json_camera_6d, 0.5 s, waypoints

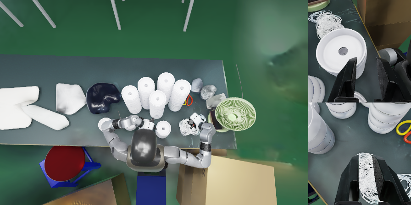R 237 127 1006, -49 -18 86, 71 -65 27, 16. L 7 189 961, 74 49 46, -37 87 -33, 25. Camera 1155, 1 -35 -94
{"right": {"position": [0.237, 0.127, 1.006], "rotation": [-0.511, -0.736, -0.444, 0.708, -0.653, 0.268], "gripper": 0.016}, "left": {"position": [0.007, 0.189, 0.961], "rotation": [0.555, -0.072, -0.829, -0.373, 0.869, -0.326], "gripper": 0.025}}

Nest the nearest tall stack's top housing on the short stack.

{"right": {"position": [0.237, 0.126, 1.006], "rotation": [-0.511, -0.736, -0.444, 0.708, -0.653, 0.268], "gripper": 0.017}, "left": {"position": [0.007, 0.189, 0.958], "rotation": [0.548, -0.074, -0.833, -0.375, 0.869, -0.324], "gripper": 0.026}}
